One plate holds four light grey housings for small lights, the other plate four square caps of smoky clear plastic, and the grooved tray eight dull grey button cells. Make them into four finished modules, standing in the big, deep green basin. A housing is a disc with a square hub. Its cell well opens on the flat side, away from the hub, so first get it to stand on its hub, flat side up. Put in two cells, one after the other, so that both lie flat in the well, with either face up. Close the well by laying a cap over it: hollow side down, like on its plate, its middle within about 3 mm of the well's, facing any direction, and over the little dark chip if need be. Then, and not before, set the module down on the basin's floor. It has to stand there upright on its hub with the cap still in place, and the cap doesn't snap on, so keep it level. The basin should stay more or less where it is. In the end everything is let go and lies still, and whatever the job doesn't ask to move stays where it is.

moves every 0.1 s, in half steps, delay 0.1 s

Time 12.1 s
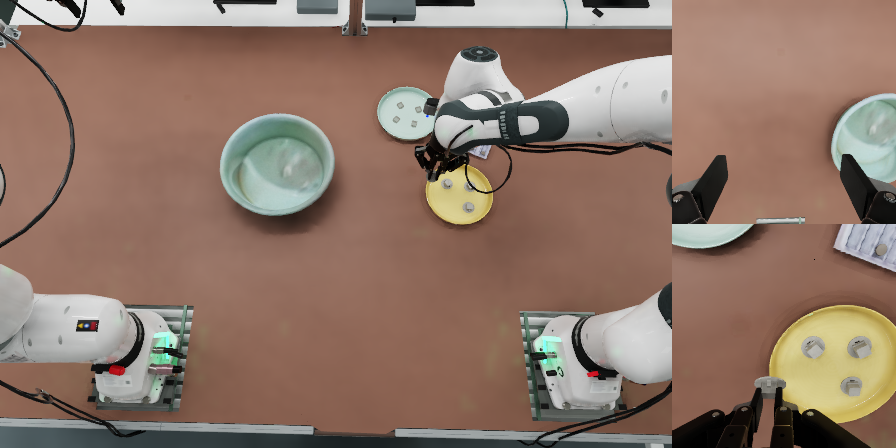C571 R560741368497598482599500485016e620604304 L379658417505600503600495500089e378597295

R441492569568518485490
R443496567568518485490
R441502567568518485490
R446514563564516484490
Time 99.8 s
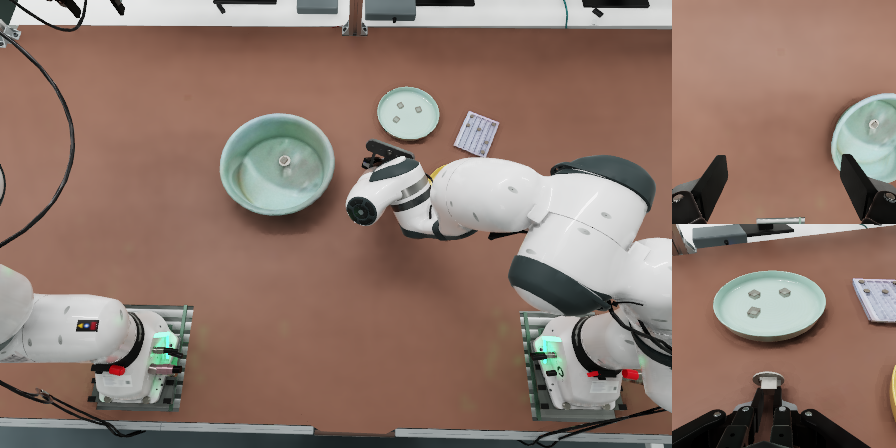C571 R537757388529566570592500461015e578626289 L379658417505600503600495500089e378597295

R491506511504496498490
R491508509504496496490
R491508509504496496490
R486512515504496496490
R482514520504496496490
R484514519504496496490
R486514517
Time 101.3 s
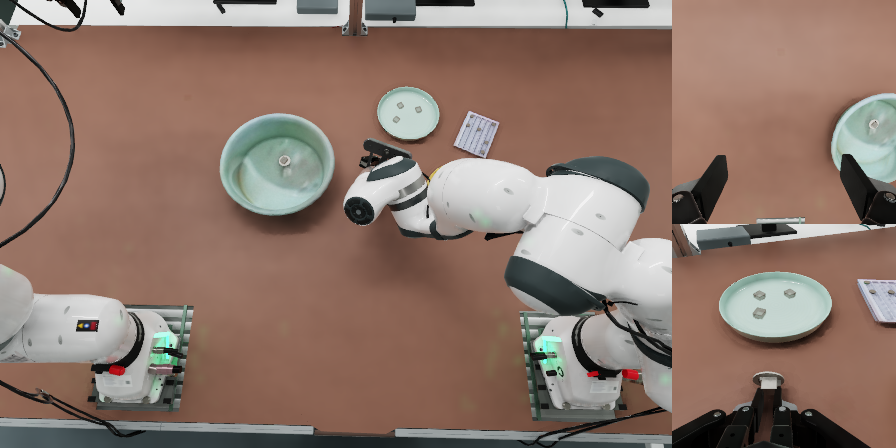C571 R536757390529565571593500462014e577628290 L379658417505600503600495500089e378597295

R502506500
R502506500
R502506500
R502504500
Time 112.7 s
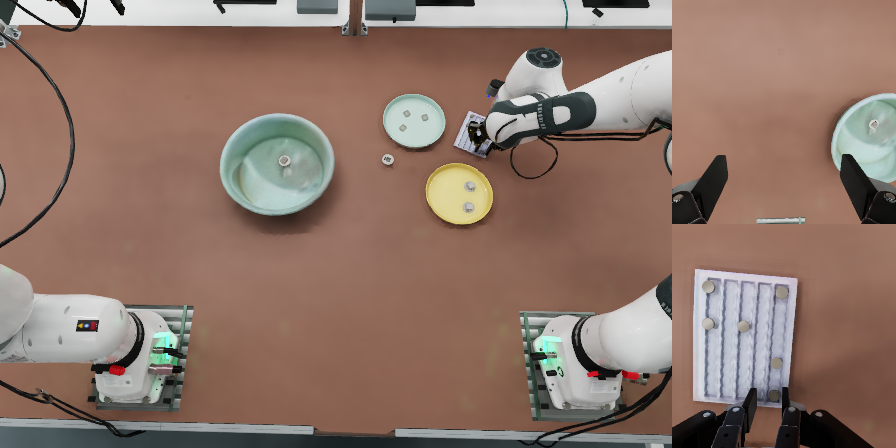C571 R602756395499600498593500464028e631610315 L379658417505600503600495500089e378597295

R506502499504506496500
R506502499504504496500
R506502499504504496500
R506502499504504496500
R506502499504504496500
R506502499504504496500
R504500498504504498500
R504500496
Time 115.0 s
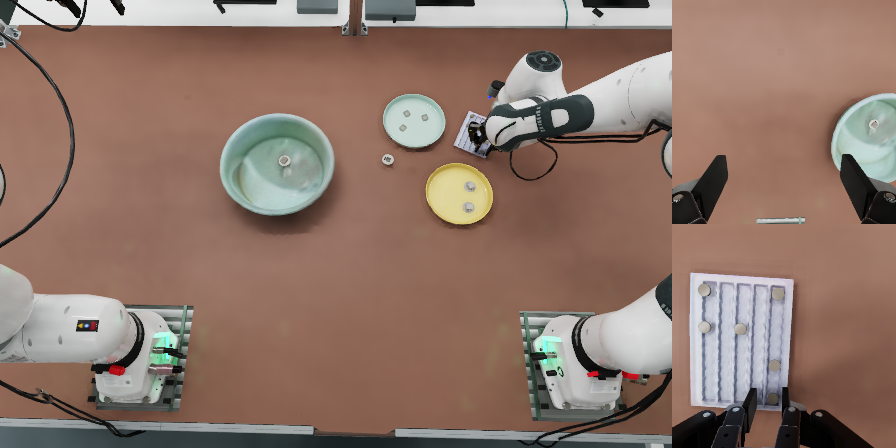C571 R603757395499600500592501462028e630610315 L379658417505600503600495500089e378597295

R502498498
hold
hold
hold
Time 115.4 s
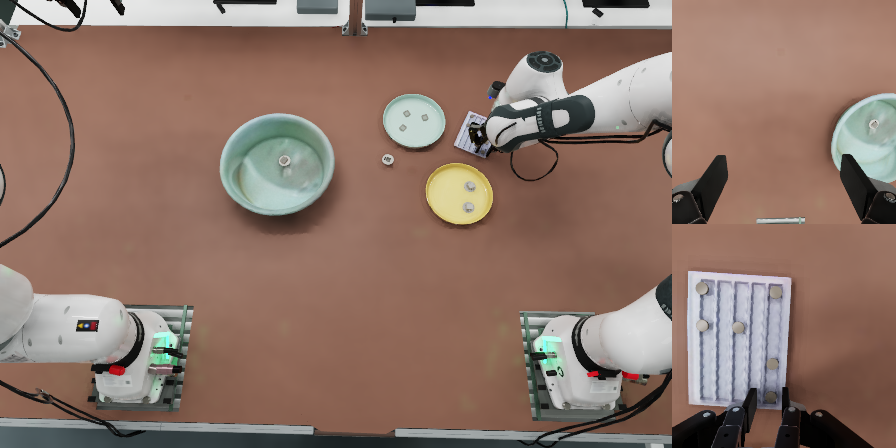C571 R603757395500600500592500462028e630609315 L379658417505600503600495500089e378597295

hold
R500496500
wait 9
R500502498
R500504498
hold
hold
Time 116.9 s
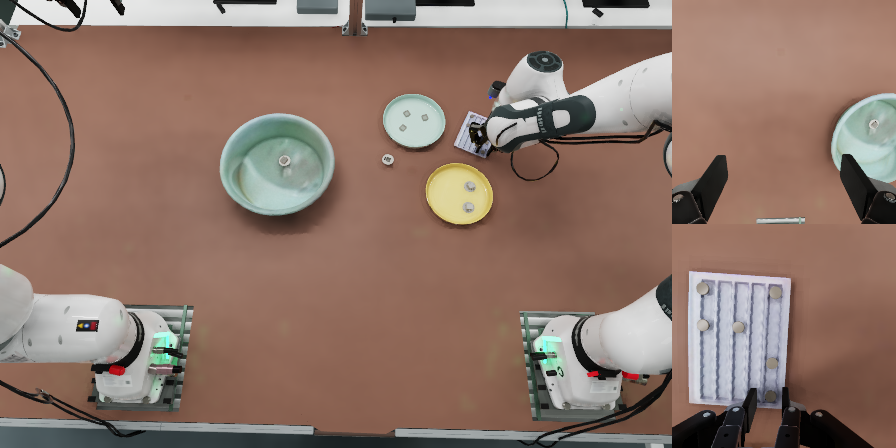C571 R603757395500600500592500462028e630609314 L379658417505600503600495500089e378597295

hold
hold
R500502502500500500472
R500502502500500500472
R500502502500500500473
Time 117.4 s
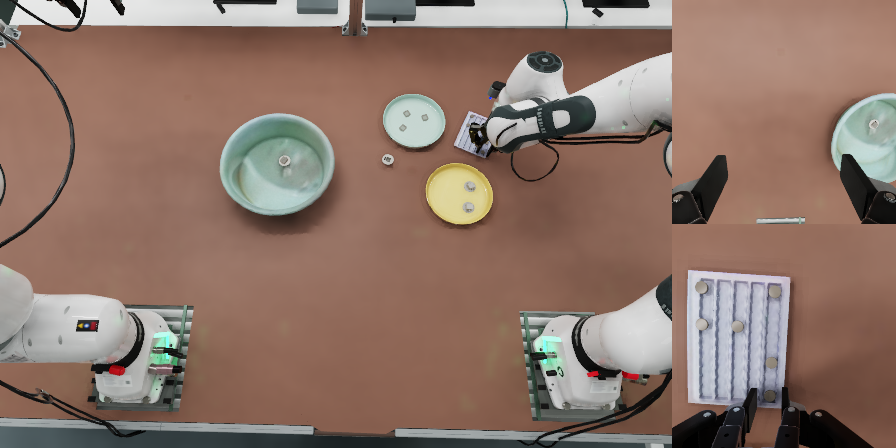C571 R603757395500600500592500462020e630609314 L379658417505600503600495500089e378597295

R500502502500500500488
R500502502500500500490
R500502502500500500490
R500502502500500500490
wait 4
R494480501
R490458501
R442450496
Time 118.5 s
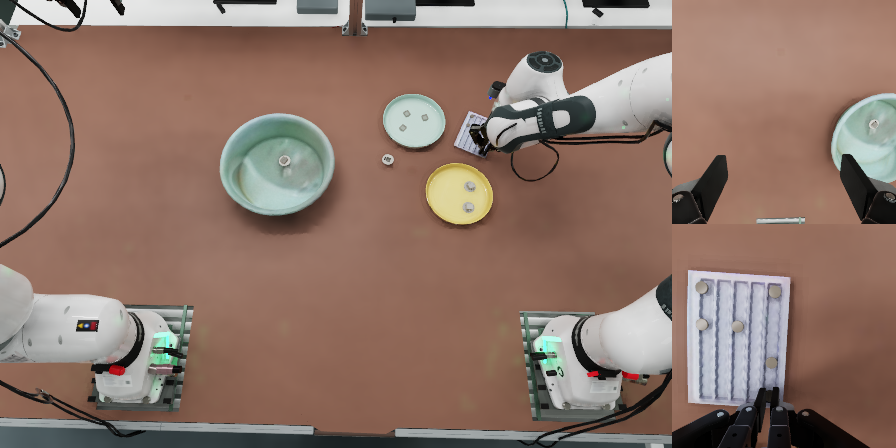C571 R603756395500600500592500462010e630609314 L379658417505600503600495500089e378597295

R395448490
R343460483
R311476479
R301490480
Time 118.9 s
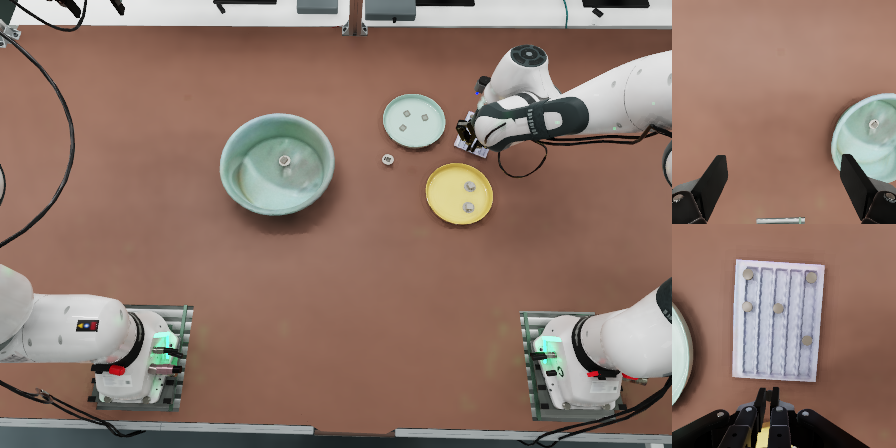C571 R589750393500600501592500462010e626607311 L379658417505600503600495500089e378597295

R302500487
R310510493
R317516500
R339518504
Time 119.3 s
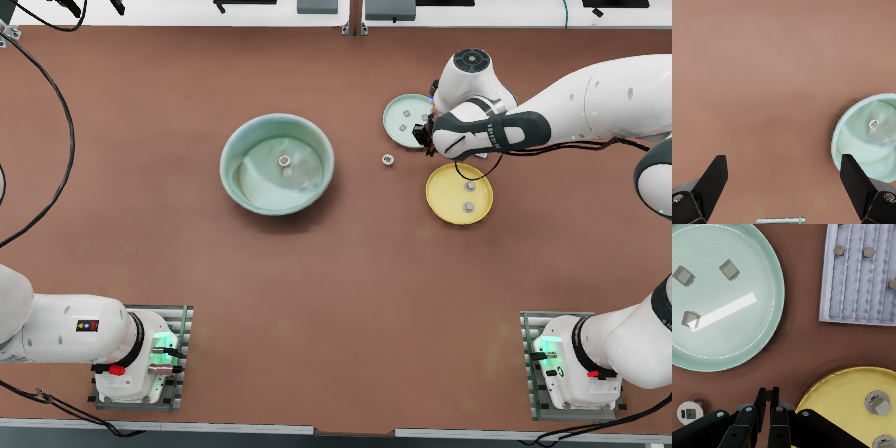C571 R560747388500600501593500462010e616610310 L379658417505600503600495500089e378597295

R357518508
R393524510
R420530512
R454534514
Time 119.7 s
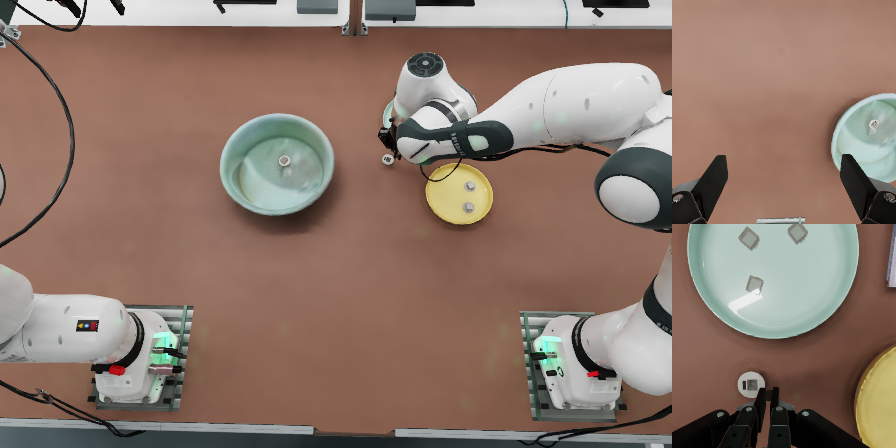C571 R539749387500600501593500462010e607616313 L379658417505600503600495500089e378597295

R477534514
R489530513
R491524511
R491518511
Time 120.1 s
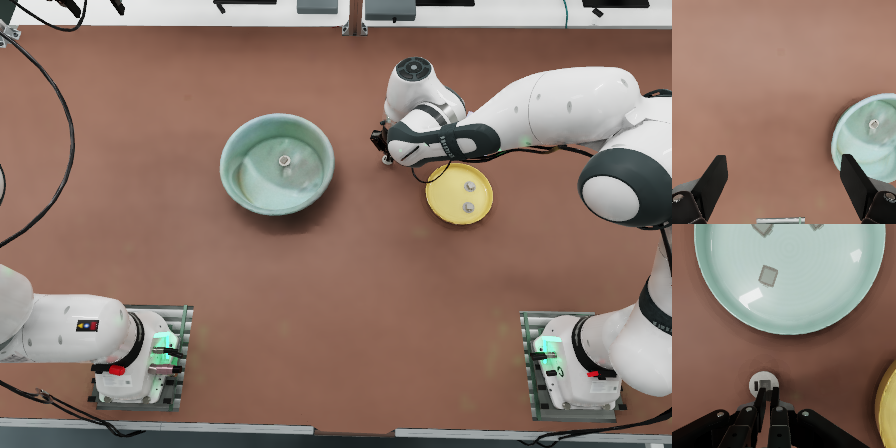C571 R536753387501600500593500462010e604620315 L379658417505600503600495500089e378597295

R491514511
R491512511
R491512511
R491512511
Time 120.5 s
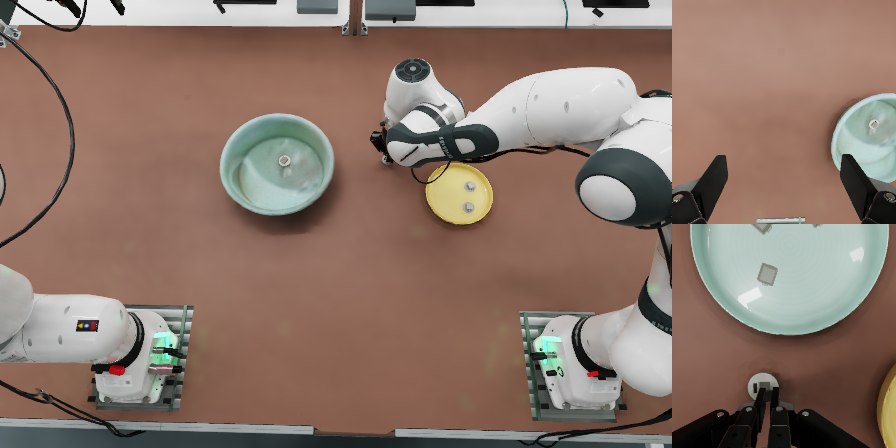C571 R536754387501600500593499462010e604621315 L379658417505600503600495500089e378597295

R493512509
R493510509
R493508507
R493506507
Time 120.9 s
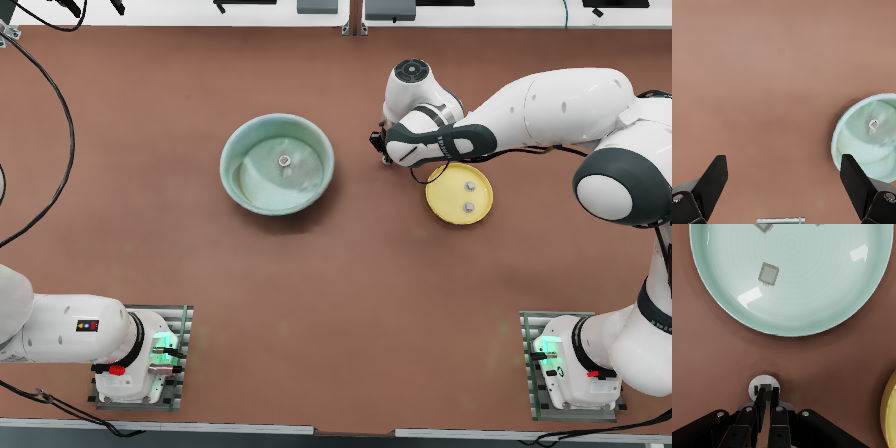C571 R536755387501600500592499462010e604621316 L379658417505600503600495500089e378597295

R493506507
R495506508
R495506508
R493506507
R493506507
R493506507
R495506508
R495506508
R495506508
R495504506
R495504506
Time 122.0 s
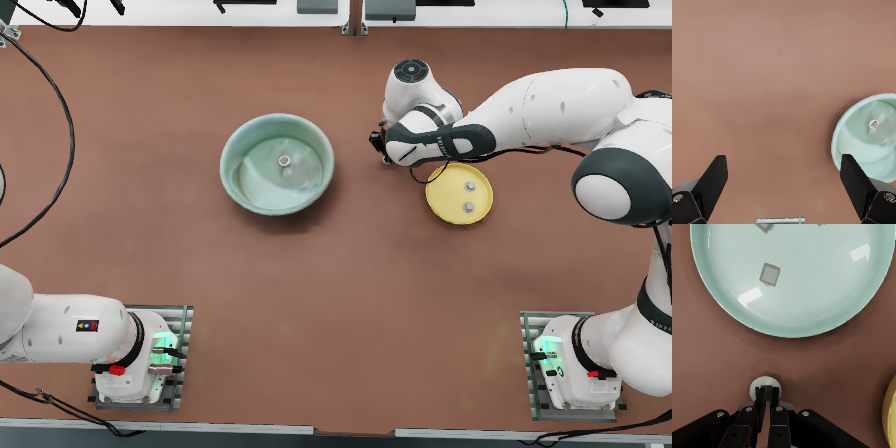C571 R535755388501600500592499462010e604622316 L379658417505600503600495500089e378597295

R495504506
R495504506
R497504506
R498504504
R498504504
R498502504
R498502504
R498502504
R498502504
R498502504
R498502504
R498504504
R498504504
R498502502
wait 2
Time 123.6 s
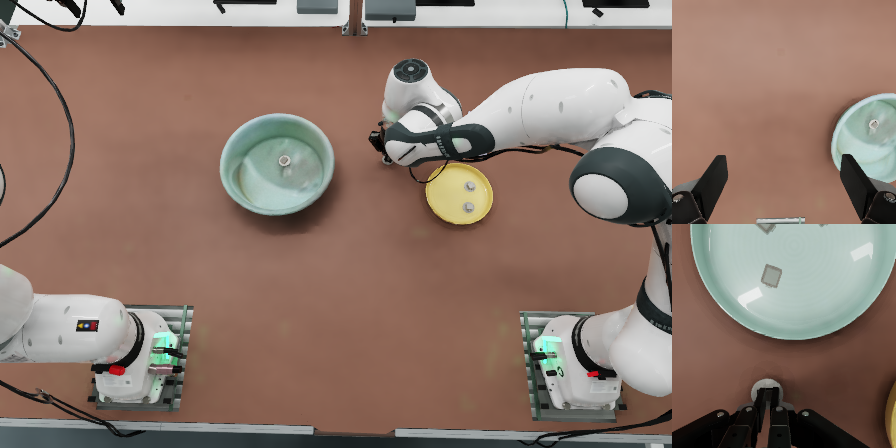C571 R535756388500600500592499462010e603623316 L379658417505600503600495500089e378597295

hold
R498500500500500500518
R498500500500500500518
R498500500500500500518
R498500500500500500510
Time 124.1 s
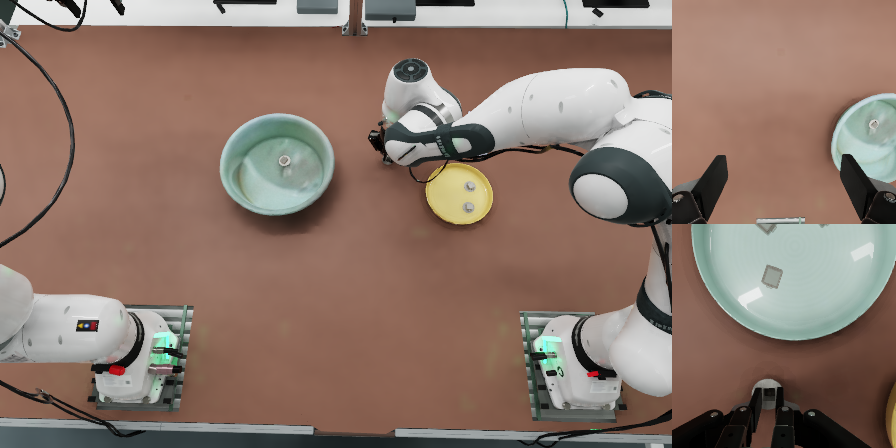C571 R535755388500600500592500462023e603623316 L379658417505600503600495500089e378597295

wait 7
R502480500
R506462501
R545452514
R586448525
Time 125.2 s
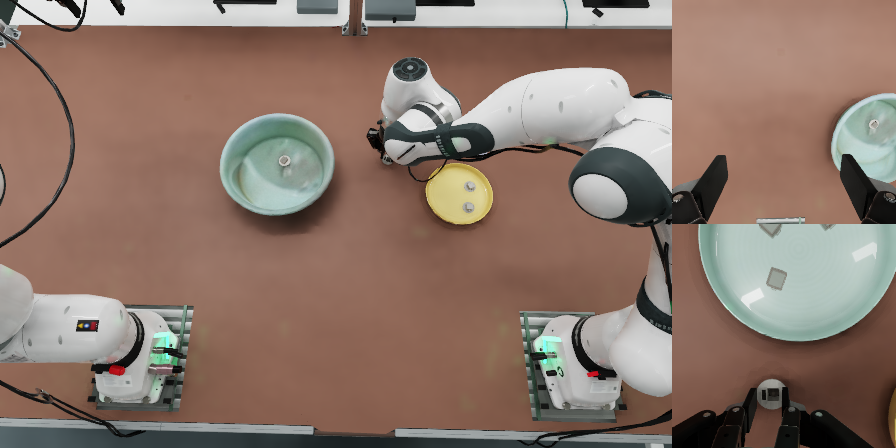C571 R534754389500600501592500462028e604622316 L379658417505600503600495500089e378597295

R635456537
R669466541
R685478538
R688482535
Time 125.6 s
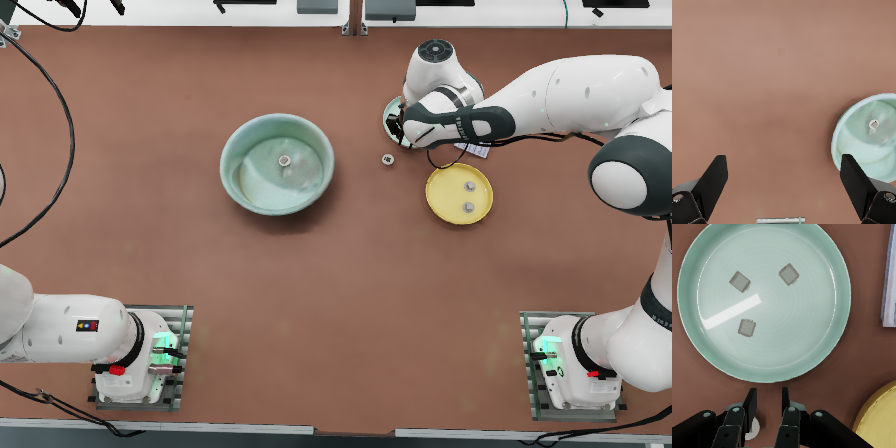C571 R551750399501600501592500460028e611619317 L379658417505600503600495500089e378597295

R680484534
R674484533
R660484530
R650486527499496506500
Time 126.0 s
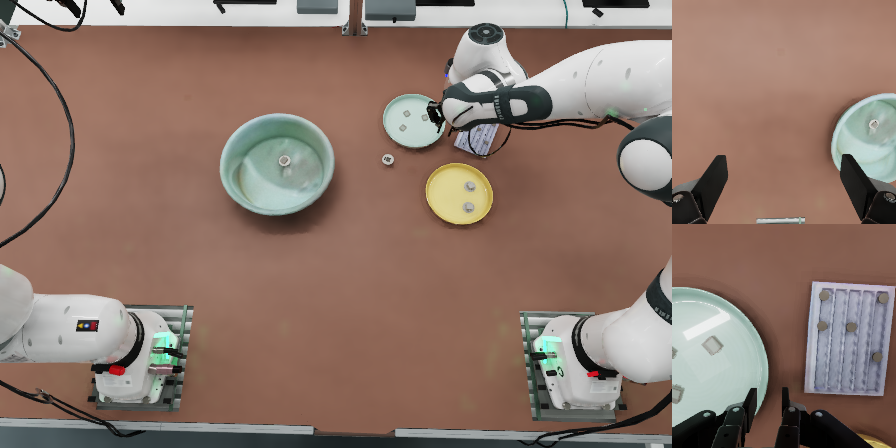C571 R578750408502600501592498461028e621616319 L379658417505600503600495500089e378597295

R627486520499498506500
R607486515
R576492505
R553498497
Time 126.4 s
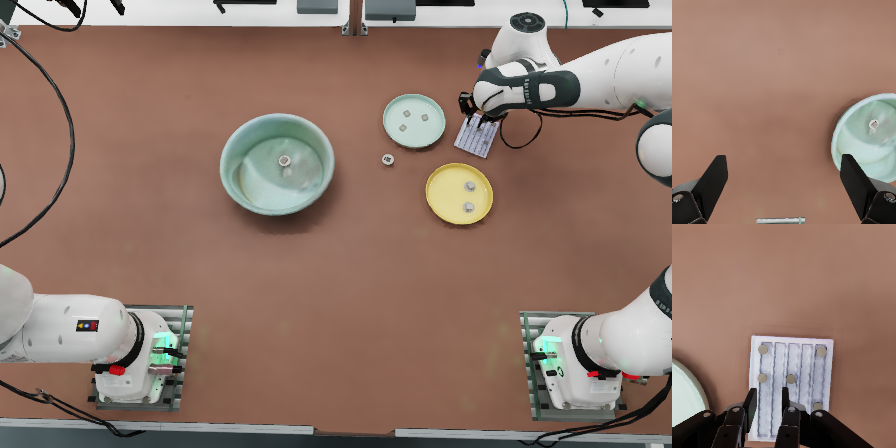C571 R599750415502600501592498460028e628616321 L379658417505600503600495500089e378597295

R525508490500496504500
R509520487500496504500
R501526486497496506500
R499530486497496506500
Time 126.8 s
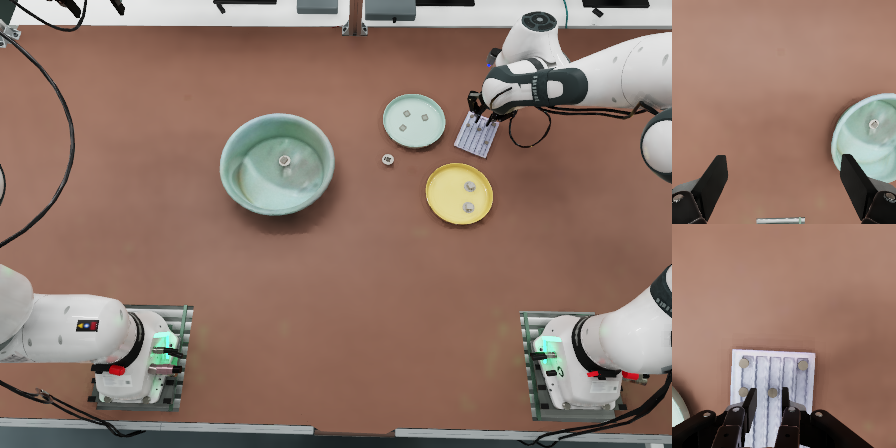C571 R603751416502600501592498461028e629616322 L379658417505600503600495500089e378597295

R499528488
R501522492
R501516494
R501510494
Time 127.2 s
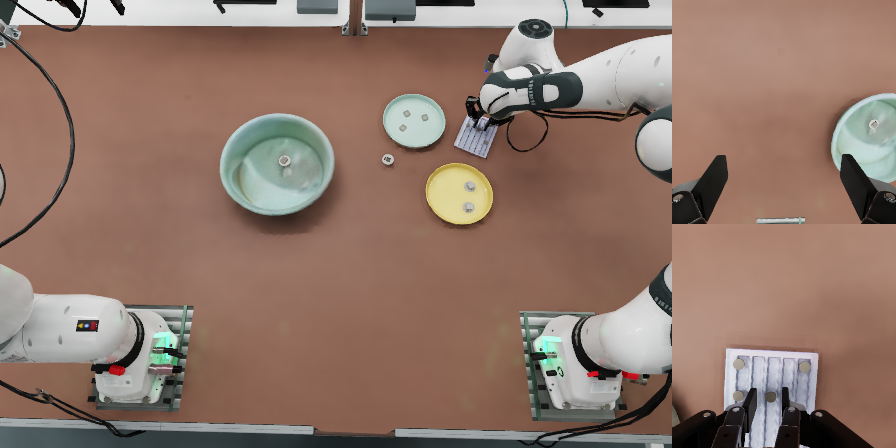C571 R603755415502600500592498461028e629618323 L379658417505600503600495500089e378597295

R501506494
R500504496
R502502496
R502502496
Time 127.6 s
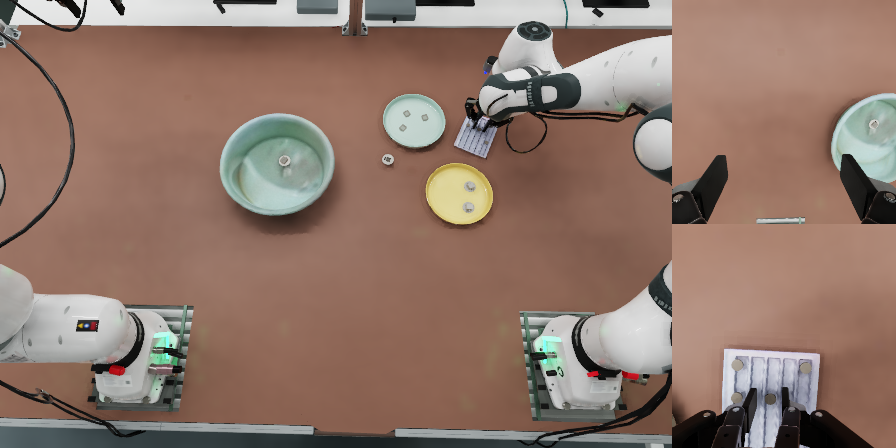C571 R603757415502600500592498461028e629619324 L379658417505600503600495500089e378597295

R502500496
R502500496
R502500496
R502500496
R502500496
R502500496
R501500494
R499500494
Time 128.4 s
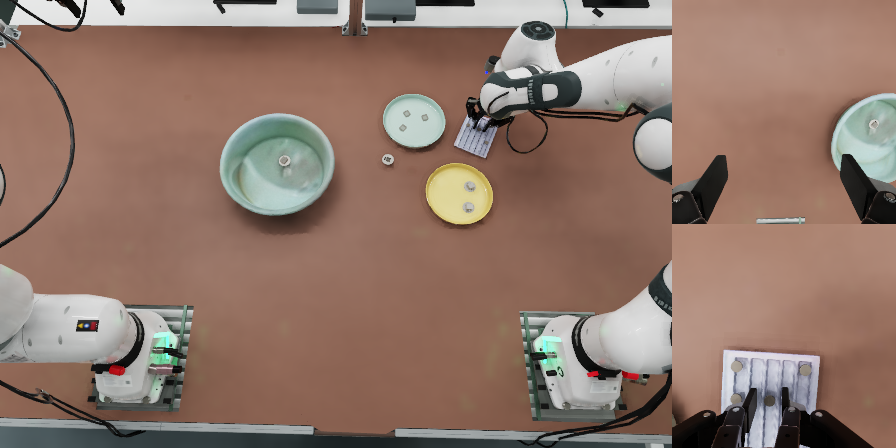C571 R604757415500600500592500462028e629619324 L379658417505600503600495500089e378597295

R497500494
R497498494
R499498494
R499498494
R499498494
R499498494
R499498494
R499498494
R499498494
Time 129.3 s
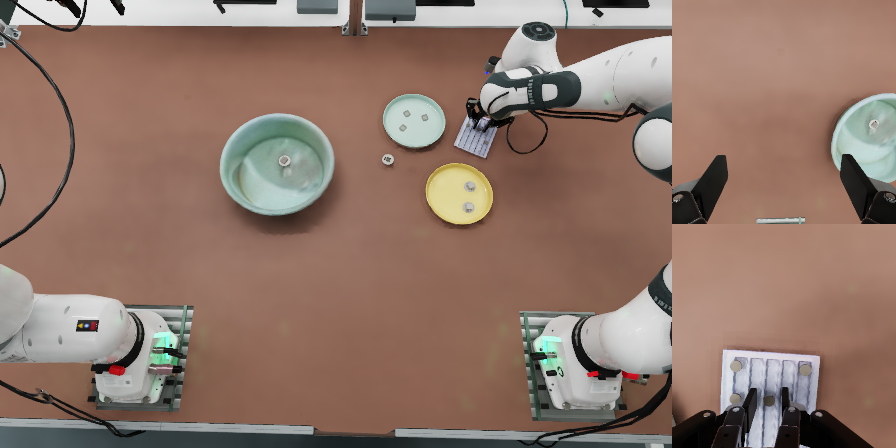C571 R603757415500600500593500462028e629619324 L379658417505600503600495500089e378597295

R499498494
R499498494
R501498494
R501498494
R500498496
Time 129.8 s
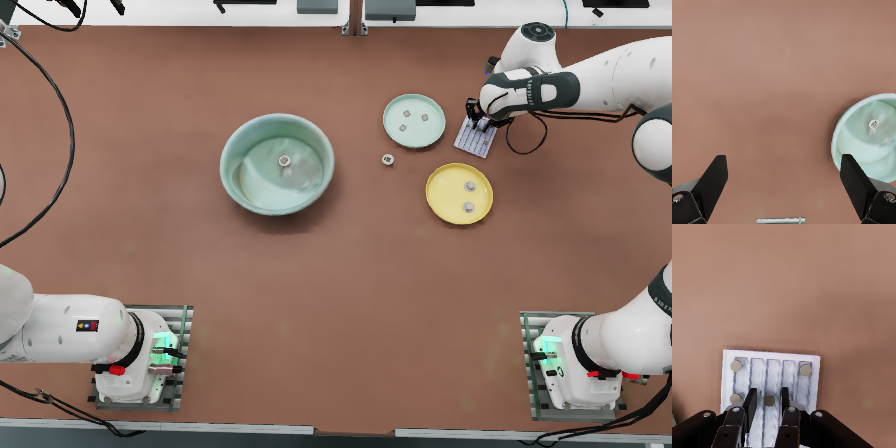C571 R603757415500600500593500462028e629619324 L379658417505600503600495500089e378597295

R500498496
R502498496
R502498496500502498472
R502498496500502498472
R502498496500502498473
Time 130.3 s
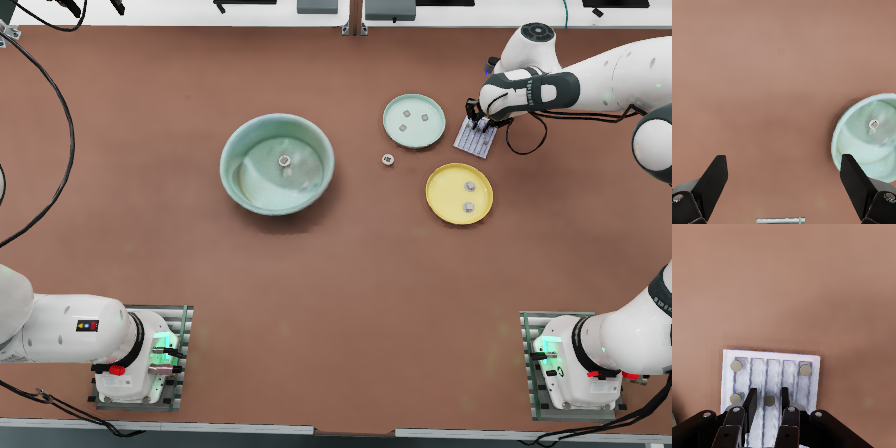C571 R603757414500600500593500462020e629618324 L379658417505600503600495500089e378597295

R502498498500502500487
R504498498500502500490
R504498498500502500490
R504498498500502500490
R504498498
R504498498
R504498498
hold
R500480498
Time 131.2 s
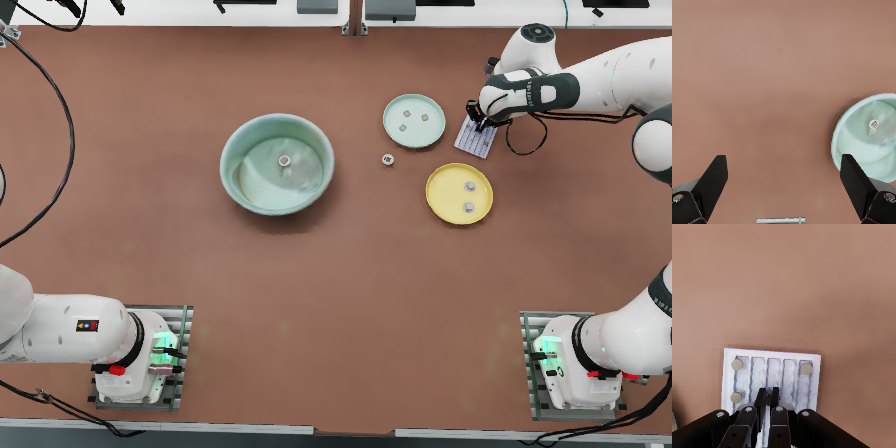C571 R603757414500600500593500463010e628618323 L379658417505600503600495500089e378597295

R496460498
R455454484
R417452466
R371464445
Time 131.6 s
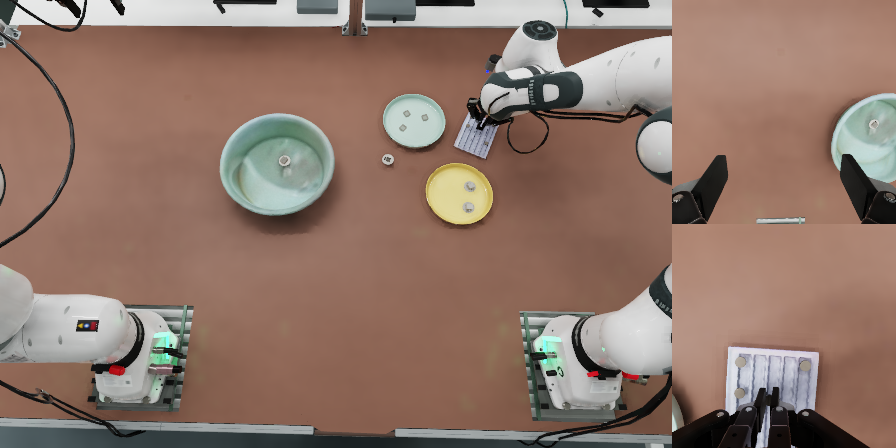C571 R602754414500600501592501462010e628616321 L379658417505600503600495500089e378597295

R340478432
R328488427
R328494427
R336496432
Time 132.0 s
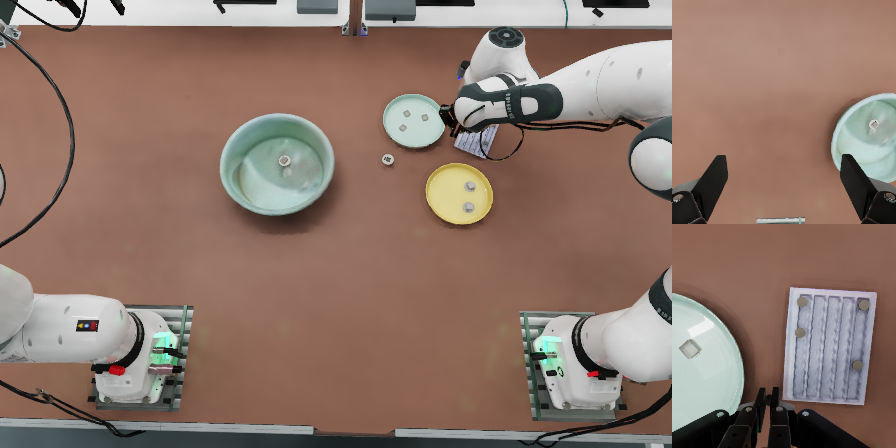C571 R578751404499600501592501462010e621614317 L379658417505600503600495500089e378597295

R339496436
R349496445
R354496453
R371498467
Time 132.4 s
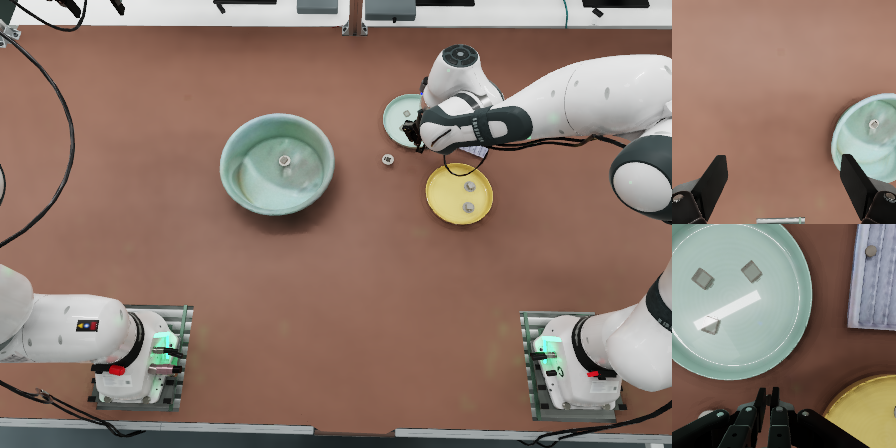C571 R554750391498600500592502461010e612614313 L379658417505600503600495500089e378597295

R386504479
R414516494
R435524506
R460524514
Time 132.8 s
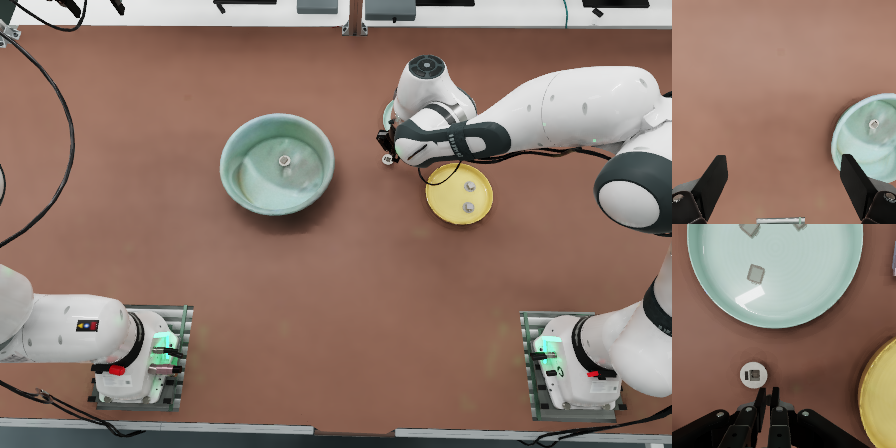C571 R538749384498600500592502461010e606615311 L379658417505600503600495500089e378597295

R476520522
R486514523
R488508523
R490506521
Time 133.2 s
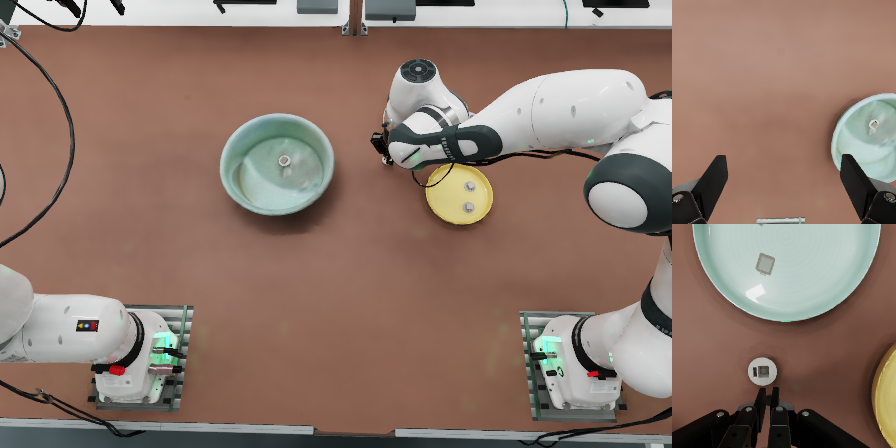C571 R535751384498600499592502461010e604617312 L379658417505600503600495500089e378597295

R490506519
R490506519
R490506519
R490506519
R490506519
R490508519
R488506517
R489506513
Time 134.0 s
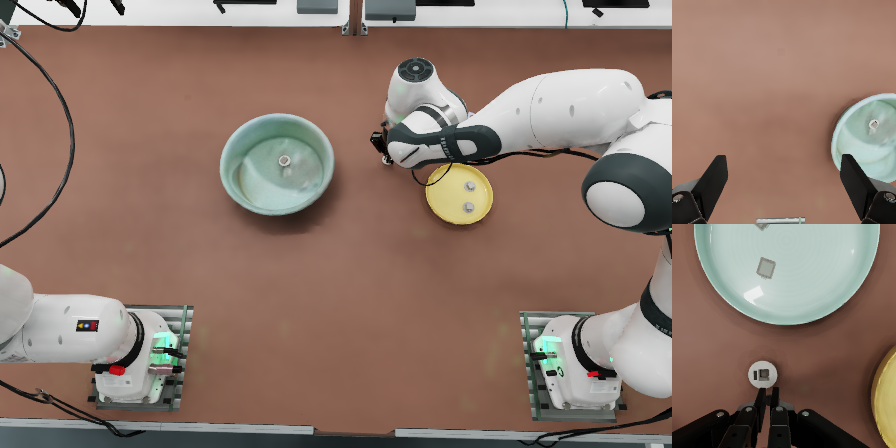C571 R536751385500600500592500462010e604618312 L379658417505600503600495500089e378597295

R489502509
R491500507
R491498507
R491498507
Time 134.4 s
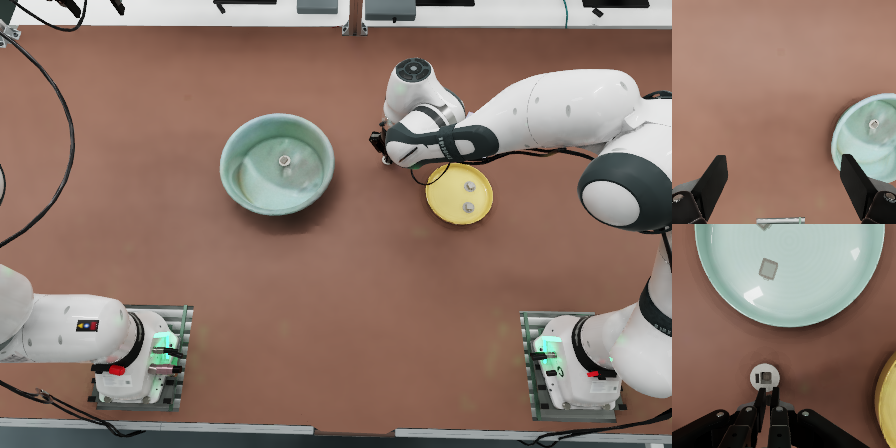C571 R535752385500600500592500462010e604619313 L379658417505600503600495500089e378597295

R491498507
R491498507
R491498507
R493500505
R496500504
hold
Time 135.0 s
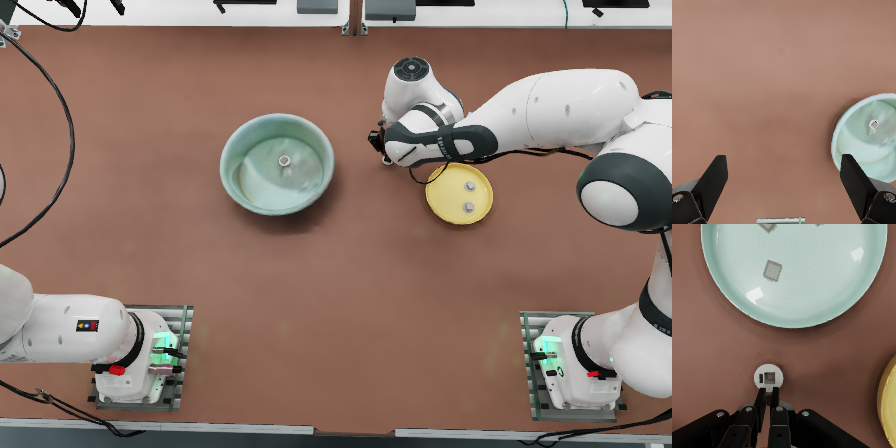C571 R534751386500600500592500462010e603619313 L379658417505600503600495500089e378597295

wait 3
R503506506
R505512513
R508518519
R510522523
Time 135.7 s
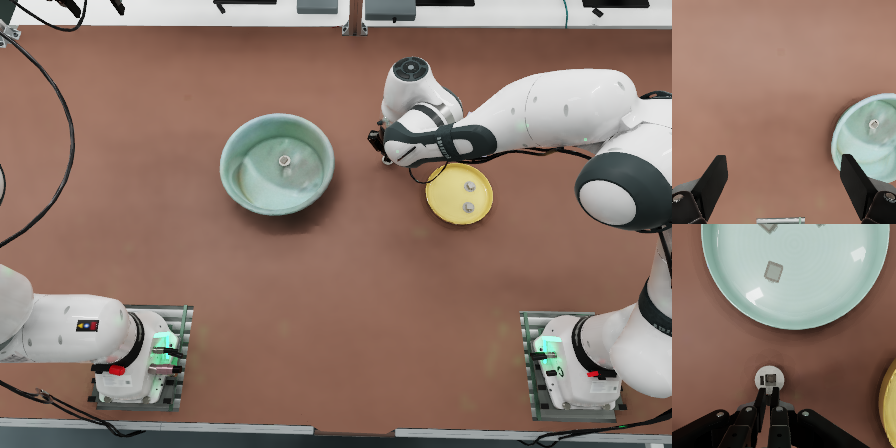C571 R534752386500600500592500462010e603620314 L379658417505600503600495500089e378597295

R506520519
R505516513
R501510508
R499506506
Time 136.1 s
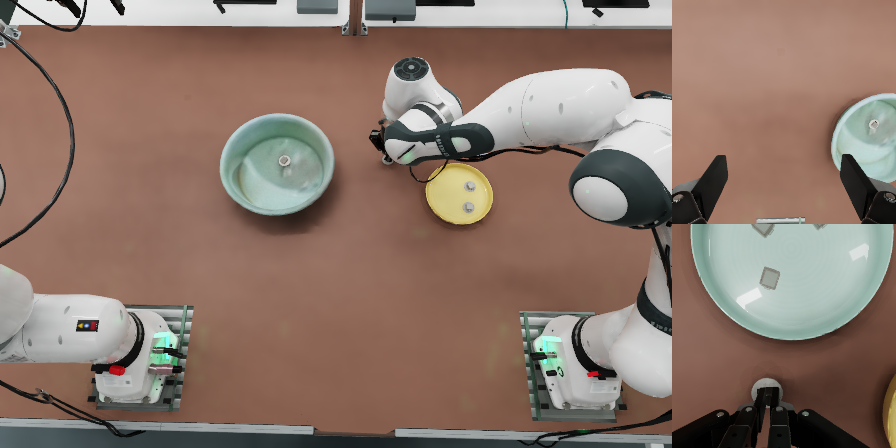C571 R536755388501600500592499461010e603622315 L379658417505600503600495500089e378597295

R499502506
R499502506
R500502504
R500504504
R500504504
R500504504
R499502506
R499502506
R499502506
R499502506
R500502504
R500502504
hold
